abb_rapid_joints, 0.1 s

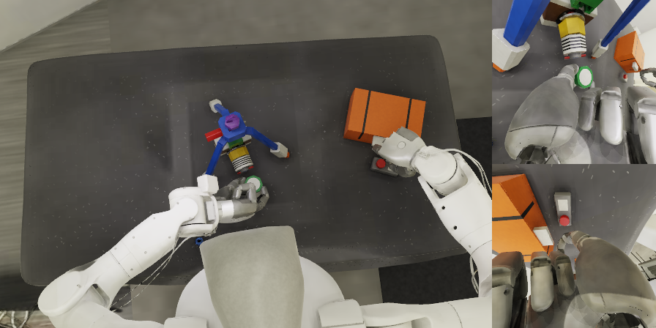R joints 18 -80 58 98 -132 5 24, 415 -366 87, 10 -3 -99, -90 -42 -8, 0, tips -41 -94 187, -39 -97 187, -23 -77 97, -4 -81 91, 15 -88 82. L joints 37 -41 26 105 134 -31 19, 386 -21 74, 77 -46 -44, -51 -86 0, 41, tips -47 73 199, -46 125 199, -21 75 100, -1 76 94, 18 83 84. Camera 75 26 1538, 24 -2 -97, -10 -100 0
T_ROB_R: MoveAbsJ [18.0,-80.3,57.8,97.7,-132.1,5.4,24.0], vmax, fine, tool0;
T_ROB_R: g_MoveTo 0.0;
T_ROB_R: Set_thumb [-41.2,-93.5,187.5];
T_ROB_R: Set_index [-39.2,-96.5,186.6];
T_ROB_R: Set_middle [-23.1,-77.5,96.9];
T_ROB_R: Set_ring [-3.6,-80.6,90.8];
T_ROB_R: Set_little [15.4,-87.6,81.9];
T_ROB_L: MoveAbsJ [37.0,-41.1,26.1,105.3,134.3,-30.7,19.4], vmax, fine, tool0;
T_ROB_L: g_MoveTo 41.3;
T_ROB_L: Set_thumb [-47.1,72.9,198.7];
T_ROB_L: Set_index [-45.8,125.2,198.6];
T_ROB_L: Set_middle [-20.5,75.3,100.5];
T_ROB_L: Set_ring [-1.0,76.0,94.4];
T_ROB_L: Set_little [18.2,82.8,84.4];

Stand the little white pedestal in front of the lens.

T_ROB_R: Set_index [-39.1,-96.4,186.5];
T_ROB_L: MoveAbsJ [36.7,-40.9,25.9,104.8,133.5,-30.6,18.8], vmax, fine, tool0;
T_ROB_L: g_MoveTo 27.2;
T_ROB_L: Set_thumb [-47.3,72.5,198.7];
T_ROB_L: Set_index [-45.7,125.0,198.6];
T_ROB_L: Set_middle [-20.6,75.3,100.4];
T_ROB_L: Set_ring [-1.0,76.1,94.3];
